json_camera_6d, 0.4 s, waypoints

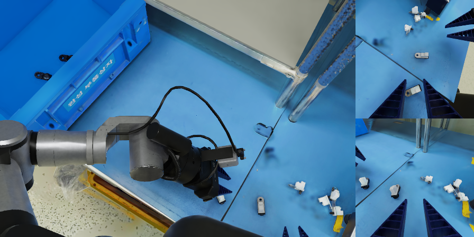R 274 265 1015, -3 -71 70, 100 -4 -1, 32. L 123 160 1035, 71 36 61, 3 85 -53, 33. Camera 1132, 0 -27 -96
{"right": {"position": [0.274, 0.265, 1.015], "rotation": [-0.034, -0.702, -0.712, 0.999, -0.043, -0.005], "gripper": 0.032}, "left": {"position": [0.123, 0.160, 1.035], "rotation": [0.708, -0.393, -0.587, 0.032, 0.848, -0.529], "gripper": 0.033}}

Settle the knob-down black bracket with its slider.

{"right": {"position": [0.277, 0.262, 1.007], "rotation": [-0.035, -0.694, -0.719, 0.999, -0.045, -0.005], "gripper": 0.032}, "left": {"position": [0.126, 0.159, 1.030], "rotation": [0.697, -0.395, -0.598, 0.026, 0.848, -0.530], "gripper": 0.034}}
